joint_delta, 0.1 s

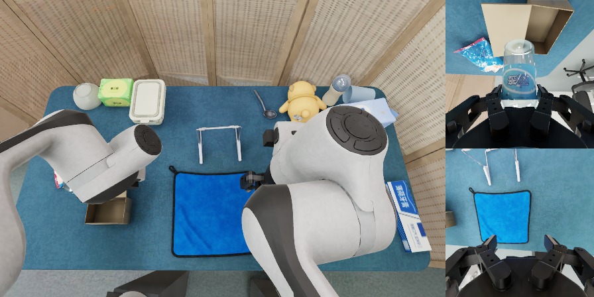R joints 24 -25 -4 -146 7 122 -35, 376 -89 283, -1 13 -99, 12 -98 -14, 85. L joints -15 -10 14 -150 53 111 -4, 349 405 193, -21 72 -66, -97 -26 2, 58. Camera 247 0 849, 36 5 -93, 12 -99 0

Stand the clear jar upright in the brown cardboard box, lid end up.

L488507475474507466441460
